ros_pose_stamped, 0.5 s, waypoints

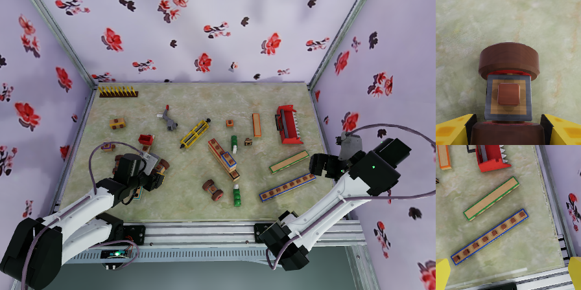R 151 -410 280, 51 -9 -85, -19 -98 -1, 93. L 232 184 36, 53 -36 -77, -51 -86 5, 51. Camera -121 -44 912, 48 -3 -88, -2 -100 2
right_pose: {position: {x: 0.1507, y: -0.4101, z: 0.2802}, orientation: {x: 0.958, y: -0.092, z: 0.270, w: 0.023}}
right_gripper: {position: 0.0930}
left_pose: {position: {x: 0.2323, y: 0.1837, z: 0.0363}, orientation: {x: 0.908, y: -0.242, z: 0.323, w: 0.112}}
left_gripper: {position: 0.0507}

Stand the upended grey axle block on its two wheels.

right_pose: {position: {x: 0.1508, y: -0.4099, z: 0.2801}, orientation: {x: 0.958, y: -0.092, z: 0.270, w: 0.024}}
left_pose: {position: {x: 0.2521, y: 0.1828, z: 0.0371}, orientation: {x: 0.902, y: -0.235, z: 0.348, w: 0.095}}
left_gripper: {position: 0.0086}
